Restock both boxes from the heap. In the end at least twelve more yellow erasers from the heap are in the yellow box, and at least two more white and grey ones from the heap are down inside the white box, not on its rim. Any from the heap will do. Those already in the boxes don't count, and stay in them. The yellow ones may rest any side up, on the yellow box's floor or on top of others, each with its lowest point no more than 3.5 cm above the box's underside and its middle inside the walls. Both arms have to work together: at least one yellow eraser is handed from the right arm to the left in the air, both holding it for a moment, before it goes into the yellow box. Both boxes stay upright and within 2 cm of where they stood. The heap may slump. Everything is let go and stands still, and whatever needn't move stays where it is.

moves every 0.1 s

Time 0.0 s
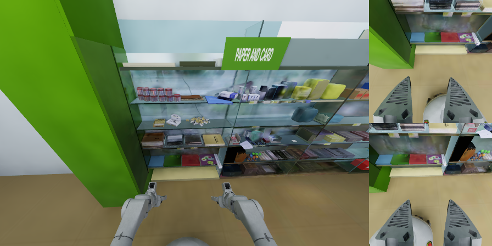C531 R571721348502587549600499498119e557613230 L454718349500587550600498502119e444613230 E500530

R501493503501500500500 L498493502501500500500 B500500499 E498496
R502486505502500500500 L497485504502501500500
R503476509504500500490 L494475506504501500487
R505469511505500500491 L491468508505501500487
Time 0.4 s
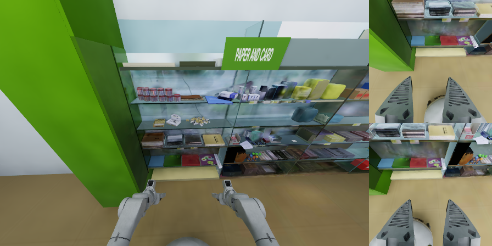C531 R571714352502585553600499498111e557613228 L452710352501584554600499501109e442613228 E500530

R508459515506500500485 L489458510507502500482
R509452518507500500490 L488450512508502500488
R508446521508500500483 L486445513508502500480
R508445521509499501490 L486443514508502499487
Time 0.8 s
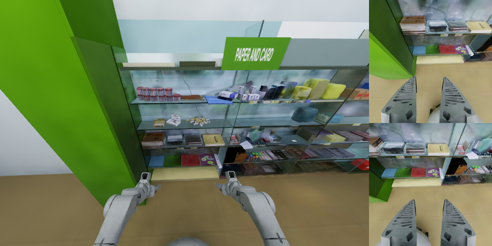C531 R574693360502579562600499498088e559613227 L447689357502578563600498498081e438611223 E500530

R509444522509499501483 L486442514509503499480
R510444521509500500489 L486442514509503500487
R508443522509500500483 L486442514509502500480
R508442524509499501490 L487442515509502500487
